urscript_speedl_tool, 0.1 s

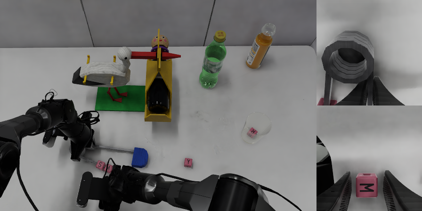R -146 861 162, -36 93 5, 10 -1 99, 35. L -205 862 313, 17 98 -3, 14 1 99, 6. Camera 879, 0 89 46, 100 0 0

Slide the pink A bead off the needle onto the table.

speedl(in_tool([0.002, 0.001, -0.022, 0.00, 0.00, 0.00]), a=5) # right
rq_move(164) # right
speedl(in_tool([0.000, 0.000, 0.000, 0.00, 0.00, 0.00]), a=5) # left
rq_move(255) # left
